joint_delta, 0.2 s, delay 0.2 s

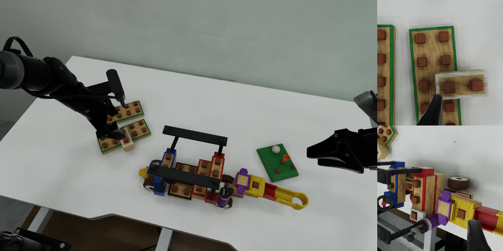R joints -14 95 -52 47 64 -45, 289 -233 226, 14 63 -76, 8 -78 -62, 36. L joints 4 103 -50 -34 34 84, 334 240 137, 20 -31 -93, -82 -57 2, 77. Camera 21 -22 643, 56 12 -82, 21 -98 0

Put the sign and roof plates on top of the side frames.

R500500500500500500499 L513553522447431559501
